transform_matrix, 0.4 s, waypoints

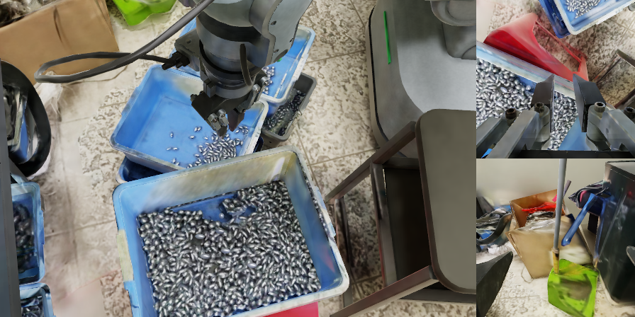R 412 -322 523, 92 27 -28, 28 -96 -2, 101. L 390 490 552, 5 -6 -100, -72 -70 1, 17. Camera 365 824 1121, 1 -46 -89, -100 -6 2
right matrix: 0.272 0.279 0.921 0.412 0.061 -0.960 0.272 -0.322 0.960 -0.018 -0.278 0.523; gripper: 0.101
left matrix: 0.696 -0.716 0.054 0.390 -0.713 -0.698 -0.065 0.490 0.084 0.007 -0.996 0.552; gripper: 0.017

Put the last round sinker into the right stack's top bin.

left matrix: 0.703 -0.708 0.065 0.387 -0.706 -0.706 -0.056 0.570 0.085 -0.007 -0.996 0.512; gripper: 0.018
